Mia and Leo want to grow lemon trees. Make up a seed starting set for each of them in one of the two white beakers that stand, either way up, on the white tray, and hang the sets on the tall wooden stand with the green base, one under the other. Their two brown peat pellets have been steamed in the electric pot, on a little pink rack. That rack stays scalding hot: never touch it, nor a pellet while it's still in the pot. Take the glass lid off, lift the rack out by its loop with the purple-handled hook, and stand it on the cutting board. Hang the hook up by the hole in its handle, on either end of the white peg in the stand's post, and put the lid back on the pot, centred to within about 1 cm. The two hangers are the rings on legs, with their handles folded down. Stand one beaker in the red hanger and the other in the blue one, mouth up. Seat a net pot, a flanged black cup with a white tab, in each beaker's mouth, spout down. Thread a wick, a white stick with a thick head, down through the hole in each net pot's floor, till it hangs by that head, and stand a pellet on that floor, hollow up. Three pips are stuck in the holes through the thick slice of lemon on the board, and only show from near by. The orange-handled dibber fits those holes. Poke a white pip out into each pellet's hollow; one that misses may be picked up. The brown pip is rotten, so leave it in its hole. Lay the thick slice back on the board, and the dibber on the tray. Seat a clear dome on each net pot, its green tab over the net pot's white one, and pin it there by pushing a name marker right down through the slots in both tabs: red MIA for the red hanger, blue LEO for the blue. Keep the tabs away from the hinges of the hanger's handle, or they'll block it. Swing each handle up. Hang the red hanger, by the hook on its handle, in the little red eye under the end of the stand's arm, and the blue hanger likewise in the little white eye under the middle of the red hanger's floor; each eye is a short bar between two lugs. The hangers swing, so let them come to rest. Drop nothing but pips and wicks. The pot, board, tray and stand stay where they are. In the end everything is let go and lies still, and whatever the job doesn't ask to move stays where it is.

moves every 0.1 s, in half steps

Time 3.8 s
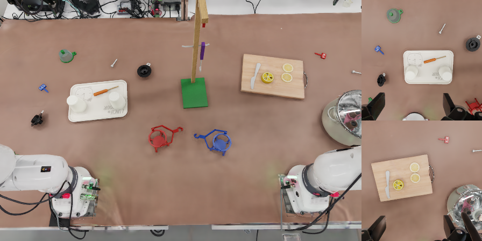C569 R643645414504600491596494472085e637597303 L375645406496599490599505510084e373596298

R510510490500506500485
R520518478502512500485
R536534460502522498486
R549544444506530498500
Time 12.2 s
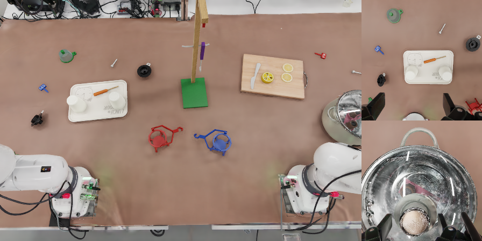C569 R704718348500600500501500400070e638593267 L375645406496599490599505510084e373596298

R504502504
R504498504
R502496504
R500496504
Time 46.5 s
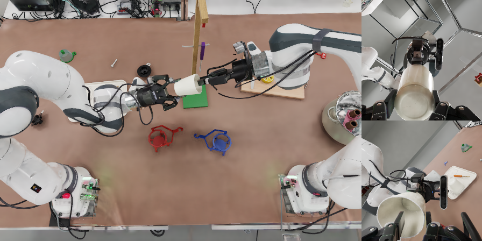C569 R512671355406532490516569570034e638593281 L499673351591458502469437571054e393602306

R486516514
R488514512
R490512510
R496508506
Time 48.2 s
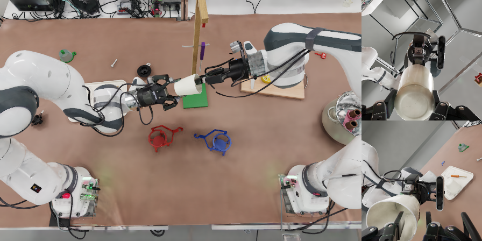C569 R510673358406533491517568571034e635593283 L499673352591458502469437571054e393602306

R504498496500500500466
R504500496500500500467
R504502496500500500481
R502502494500500500493
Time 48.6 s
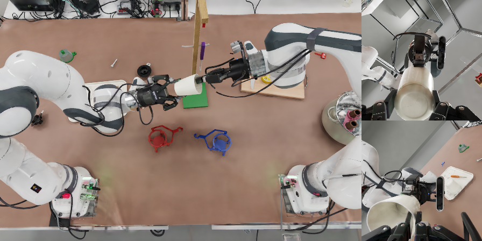C569 R511673357406533491518568571007e635593282 L499673351591458501470437571054e393602306

R502502496500500500494
R500502498500500500494
L498500504
L498500504
L498500504
L498500504
L498500504
L498500504
L498500504
L498500504
L498500504
L498500504
L498500504
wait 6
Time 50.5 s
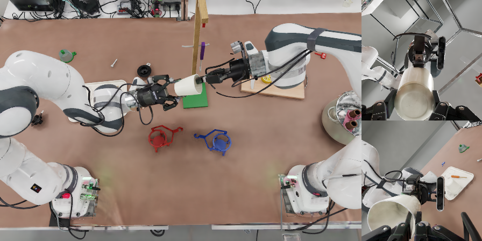C569 R511673357406533491517568571006e636593282 L499673351591458501470437571054e393602306

L500500502502498500526
L500500502502498500526
L500500502502498500526
R500502500500500498495 L500498500500500500520
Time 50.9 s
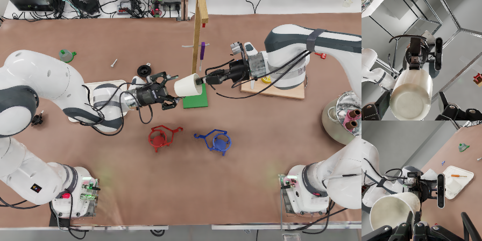C569 R511674356406534491518568571004e636593282 L498673353591458502469436570076e393602306

R500496504 L504500492498502500508
R498492506 L506500486
R498492506 L506500486
R498492506 L506500486
R498492504 L506500486
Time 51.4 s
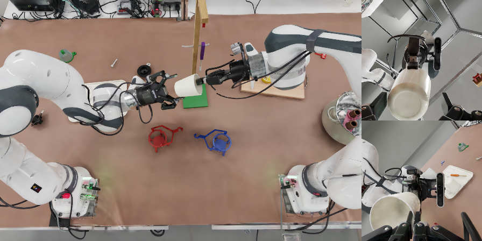C569 R511674357406534491518568571004e636593282 L499673353591458502469436570080e393602306

R498492504 L504500488
R498494502 L502500492
R498496502
hold
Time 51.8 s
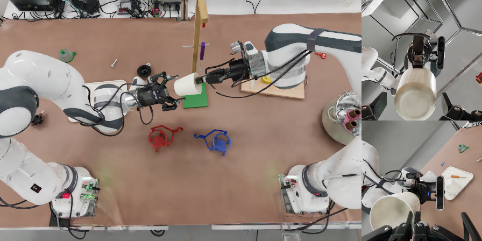C569 R511673357406533492518568571004e636593282 L499673351591458501470436570080e393602306

hold
hold
hold
hold
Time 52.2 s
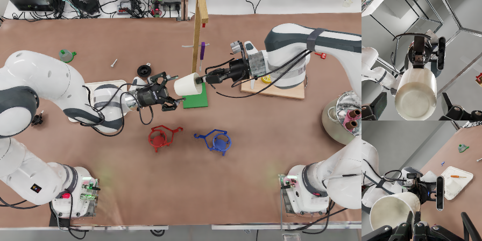C569 R511673357406534491518568571003e636593282 L499673351591458501470436571080e393602306

hold
hold
hold
R516496500 L486504502
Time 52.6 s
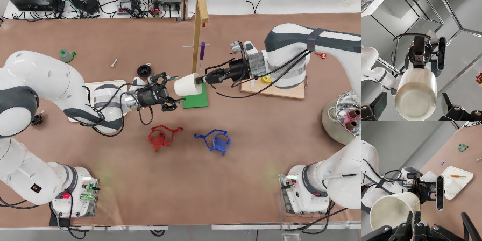C569 R511673357406534491518568571003e636593282 L499673351591458501470436571080e393602306

R532490502 L472510502
R540490496500498494497 L454518502
R546492490500496486497 L438522501
R516512474500494474497 L436522497
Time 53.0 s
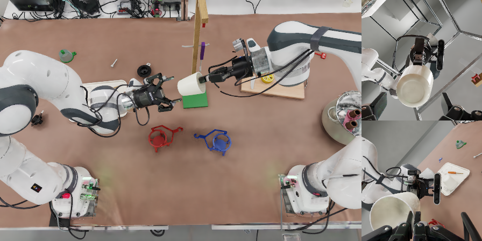C569 R514673357409540489521567572003e637593281 L494676352591459503469438572080e392602306

R484530462500494466497 L442522495
R470532464500494472497 L458516494506502498500
R450542462502492468497 L464510502506500498500
R442552467502492464497 L464508512508496498500
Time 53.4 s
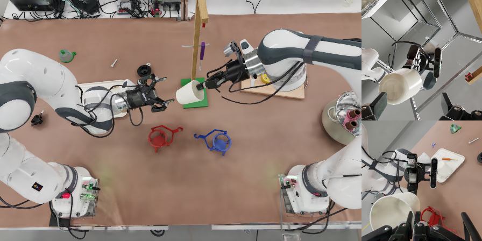C569 R511676351417555487529562573003e637593279 L488677353591459505469439572080e390602308

R448548480500494470497 L470506510508496498500
R436556479500492466497 L454504524508492498500
R432564477500490462497 L440504535508488498500
R440558485500492468497 L444504531510488498500
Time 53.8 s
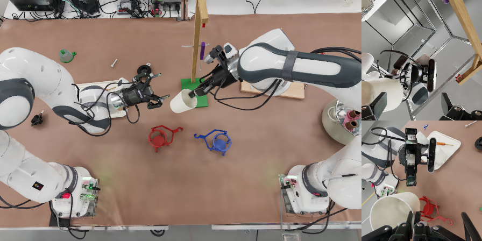C569 R504682346430570485538554575003e631593281 L482678359591459510464439571080e389602308

R438556483500494472497 L436502535510486500500
R442558483500494472497 L434502539510486500500
R444560481502492468497 L426500543510484500500
R456548488500494476497 L442498529510488500500
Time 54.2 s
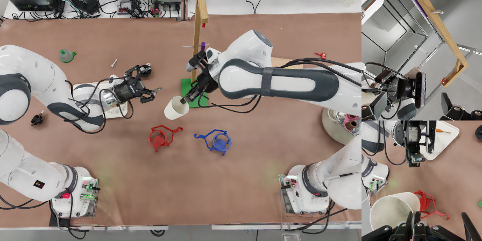C569 R497688343442580485543546578003e623594285 L473678367589459518458439567080e386602310

R452548486500494476497 L440496529510488500500
R452550486500494474497 L438496531510486500500
R450556480500492470497 L430496541510484500500
R458550482496492476497 L442496529508488500500
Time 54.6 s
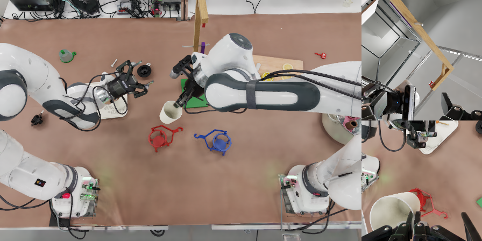C569 R491692340452587488547537580003e617596288 L464678375587458525453439563080e384602310

R456552480496492474497 L440496531508486502500
R458556480496492470497 L438498535508486502500
R454558476498492466497 L428496543508484502500
R462550480496492472497 L442496533508488502500
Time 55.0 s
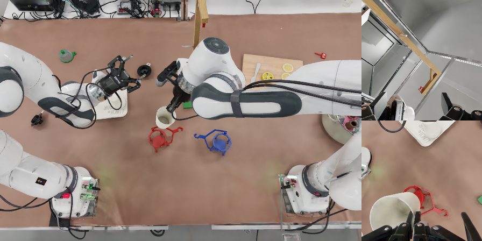C569 R485696337464592488549529582004e609598292 L455679382585459532448438559080e381601311

R458554480496492472497 L440496535508486502500
R460558480498492468497 L440496539508486500500
R458560480500492464497 L434496545508484500500
R464552484498494472497 L448496538506488500500
